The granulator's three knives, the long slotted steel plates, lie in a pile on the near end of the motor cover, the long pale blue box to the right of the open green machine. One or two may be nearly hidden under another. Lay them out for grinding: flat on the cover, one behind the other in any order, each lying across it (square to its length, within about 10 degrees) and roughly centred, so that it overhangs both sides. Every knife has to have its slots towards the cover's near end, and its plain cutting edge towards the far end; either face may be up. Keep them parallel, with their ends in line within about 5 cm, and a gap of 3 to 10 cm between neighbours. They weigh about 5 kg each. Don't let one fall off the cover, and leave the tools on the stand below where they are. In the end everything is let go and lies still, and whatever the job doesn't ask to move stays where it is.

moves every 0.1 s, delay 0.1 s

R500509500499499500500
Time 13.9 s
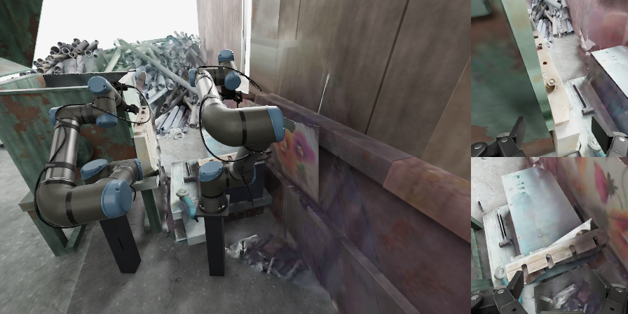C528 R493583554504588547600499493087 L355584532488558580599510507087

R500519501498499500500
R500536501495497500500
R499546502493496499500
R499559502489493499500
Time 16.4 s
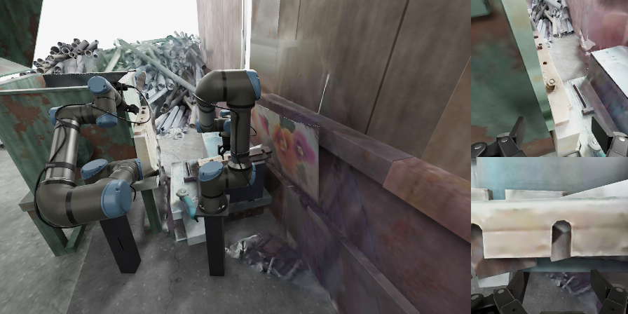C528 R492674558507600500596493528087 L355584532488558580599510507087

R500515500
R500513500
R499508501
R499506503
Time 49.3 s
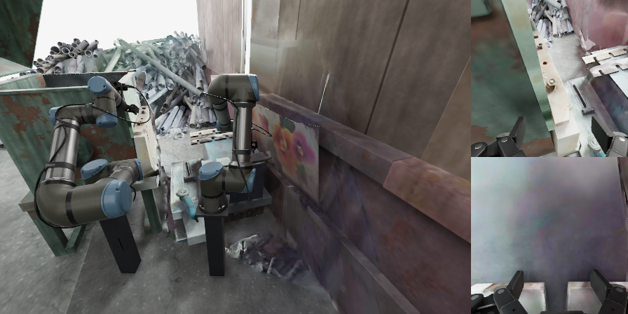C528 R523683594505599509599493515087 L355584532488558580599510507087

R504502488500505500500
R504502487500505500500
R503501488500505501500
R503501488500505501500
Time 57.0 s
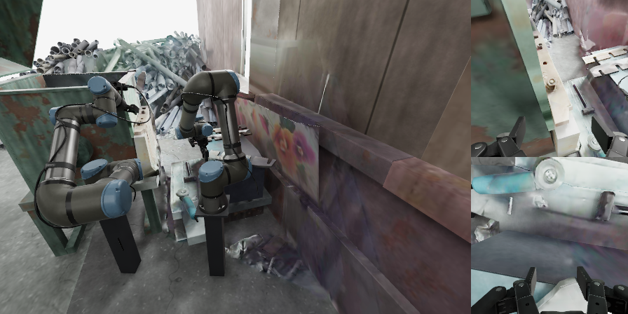C528 R447686584506600504458499591058 L355584532488558580599510507087

hold
R500499507
R500499513501502500500
R502499516
R503500515501503500500
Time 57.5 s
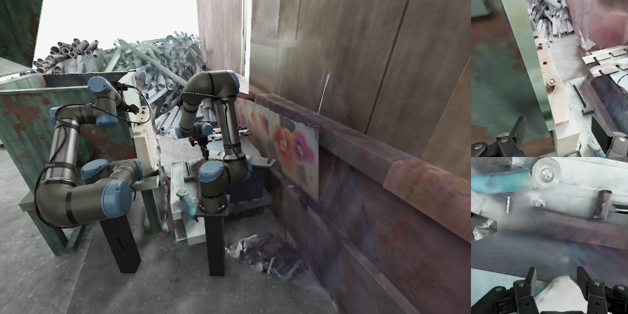C528 R447686588506600505459498591058 L355584532488558580599510507087

R505500510
R505500506
R505499505
R504499507500501500500
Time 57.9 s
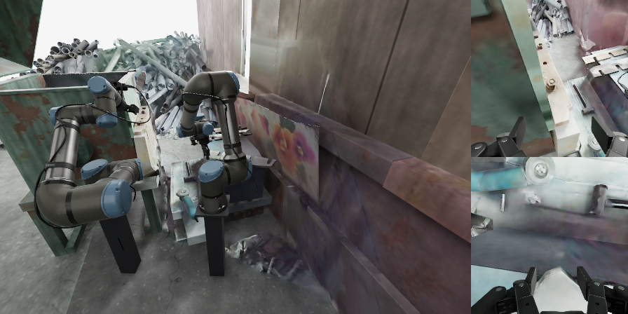C528 R449686591506600505461498592058 L355584532488558580599510507087

R504499509500503500500
R504499511500504500500
R505499514500505500500
R506499516500505500500
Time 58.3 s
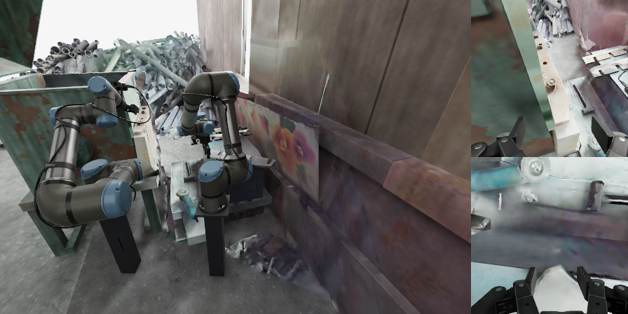C528 R450686594506600504464498593058 L355584532488558580599510507087

R508499518501506500500
R509499519501506500500
R511498521501507500500
R512498522500508500500
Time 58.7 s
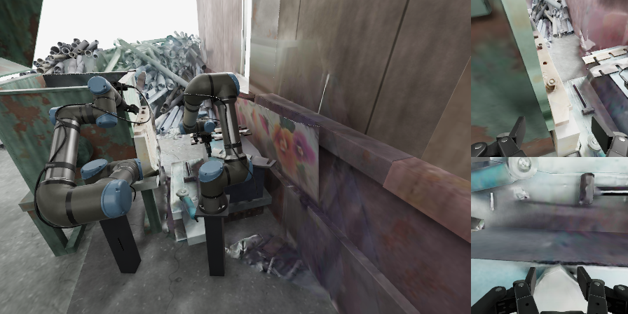C528 R452685601506600505471497596058 L355584532488558580599510507087

R513498523500508500500
R514499523500508500500
R515498523501508500500
R515498522501509500500
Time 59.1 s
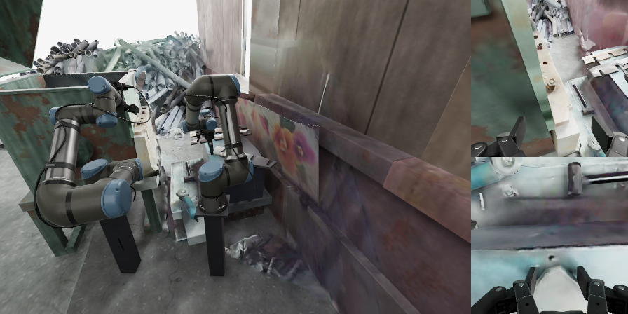C528 R457684609506600504481497598058 L355584532488558580599510507087

R515498522501509500500
R516499522500508500500
R518498521500508500500
R519498519501508500500
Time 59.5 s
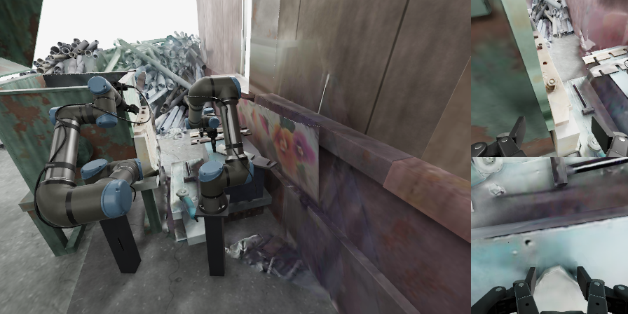C528 R462684617506600504491496600058 L355584532488558580599510507087

R520498518501509500500
R521499517501509500500
R522498516500509500500
R500500500500500500500
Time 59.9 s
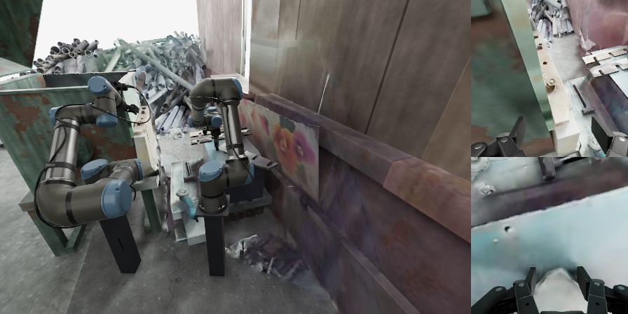C528 R466683621506600504498496600058 L355584532488558580599510507087

hold
R486502488499494500500
hold
hold
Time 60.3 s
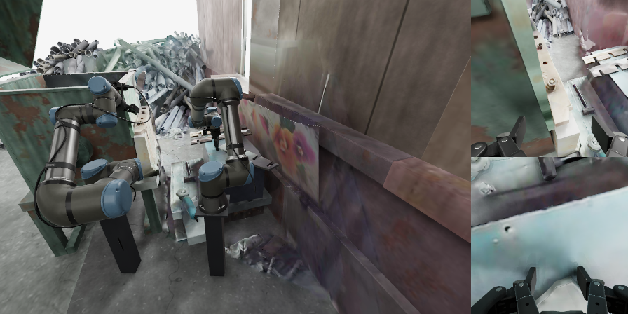C528 R466684621506600504498496600058 L355584532488558580599510507087

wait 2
R503499505501502500500
R507498510501505500500
R510498510501505500500
R510499507500503500500
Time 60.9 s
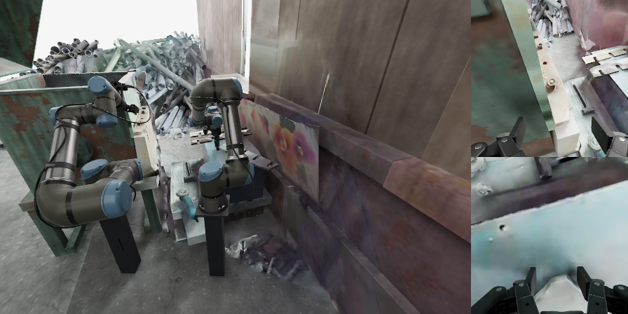C528 R468683624506600505502495600058 L355584532488558580599510507087

R509500503
R507501503
R506501503500502500500
R506501504
